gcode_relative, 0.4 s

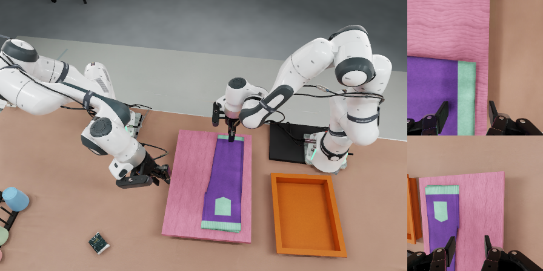R 359 -167 289, -3 40 -92, 6 -91 -40, 45. L -24 61 99, 1 0 -100, -100 -7 -1, 60. Camera 854 64 1334, -57 -9 -82, -16 99 0

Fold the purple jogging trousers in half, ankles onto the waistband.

T1 G91 G1 X-1.0 Y0.5 Z0.4 A0.3 B0.3 C0.0 S45.1
T2 G91 G1 X-0.4 Y0.2 Z0.2 A0.0 B0.0 C0.0 S60.0
